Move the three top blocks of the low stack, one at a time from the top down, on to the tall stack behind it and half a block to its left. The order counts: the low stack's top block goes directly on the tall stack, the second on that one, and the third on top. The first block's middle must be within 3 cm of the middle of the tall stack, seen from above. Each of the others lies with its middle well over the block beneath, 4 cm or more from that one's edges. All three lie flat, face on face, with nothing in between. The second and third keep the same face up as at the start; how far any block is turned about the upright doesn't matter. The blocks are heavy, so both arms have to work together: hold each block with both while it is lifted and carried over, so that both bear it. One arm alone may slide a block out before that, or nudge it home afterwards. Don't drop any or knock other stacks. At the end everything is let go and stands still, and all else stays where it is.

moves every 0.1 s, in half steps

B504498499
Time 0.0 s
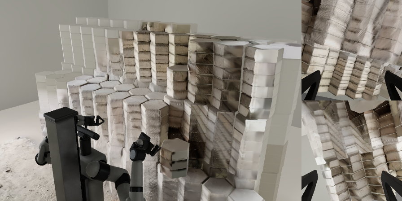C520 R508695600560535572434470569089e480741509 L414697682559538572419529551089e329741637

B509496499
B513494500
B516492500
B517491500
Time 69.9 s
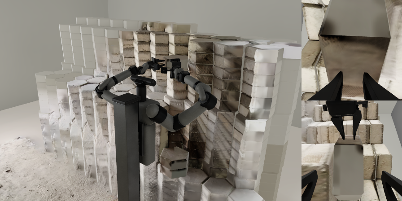C520 R539613736474500597500400500090e580632609 L530614773595492531508600502027e415655719

L527520480498506507500
L529522478498506507500
L532526476498504507500
L535530473499506508500
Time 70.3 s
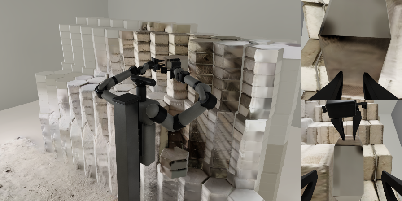C520 R538613736474500597500400500090e580632609 L530614773594490532509600502027e414655719

L537532472499508508500
L538536471499508508500
L541538468499508511500
L544538466497508513500
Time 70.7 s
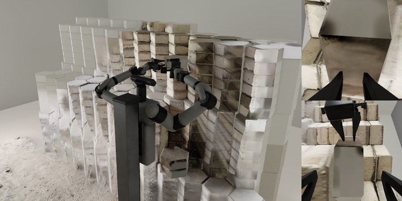C520 R538613736474500596500400500090e580632610 L530614773594488533512599502027e414655719

L545538463499510514500
L546538462499510514500
L549538459499510514500 B501500495
L551540458499512514500 B501500495
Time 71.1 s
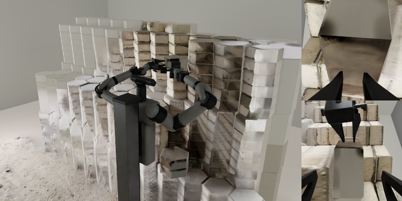C520 R537613736474500596500400500090e580632610 L531614773593488535512599502026e414654719

L551540455499512514500 B501499495
L553544454499512514500 B502499494
L553544451499514514500 B502499494
L555542450497514515500 B502499493
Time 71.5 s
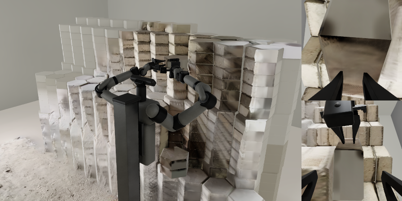C520 R537613736473500596500400500090e580632610 L531614773592487536513599502026e414654719

L555542450498514517500 B502499494
L561550442500516518500e515480509 B502499493
L556548449498516517500 B502499492
L548546451497516515500 B502499489
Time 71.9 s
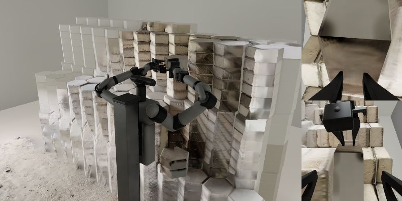C520 R536613737472500596500400500090e580632611 L531614773592487538513599503026e414653718

L546542452497518515500 B502499489
L546542452498516517500 B502499491
L500500500500500500500 B502499491
L500500500500500500500 B502499490
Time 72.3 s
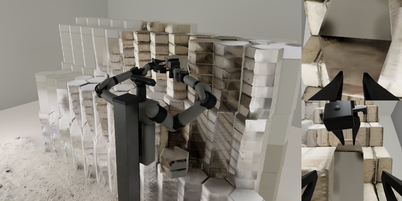C520 R537613736473500596500400500090e580632611 L531614773592487538513599502027e414653718

L502504496 B502499489
L504504492 B502499492
L507506489 B502499495
L507506489
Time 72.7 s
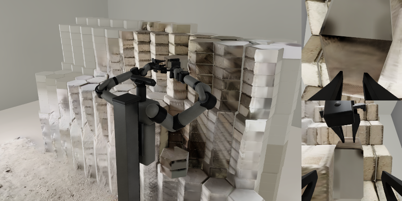C520 R538613736474500597500400500090e580632610 L531614773592486537514599502027e414655719

L507506489
L505506488
L505506488
L505506488
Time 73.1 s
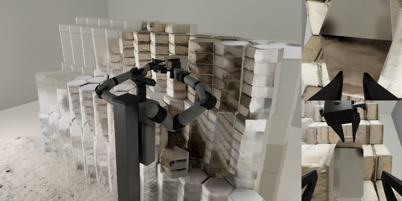C520 R538613736474500597500400500090e580632609 L531614773592486537514599502027e414655719

L503506487
L502506487
L505508488
L505508488
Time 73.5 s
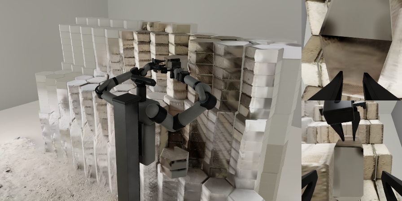C520 R539613736475500597500400501090e580632609 L531614773592486537514599502027e414656719

L505506488
L507508489
L507506489
L507506489
L505506490
L506506492
L506504492
L505504493
L497504490
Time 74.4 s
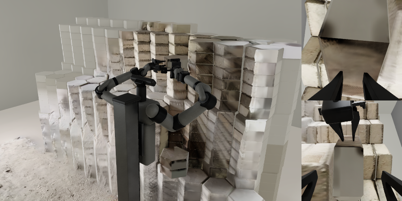C520 R539613736475500597500400501090e580632609 L531615771592487536513599502027e414656719

L486502486500506503500
L484496485500512506500
L485486489500516506500
L488482492500518506500
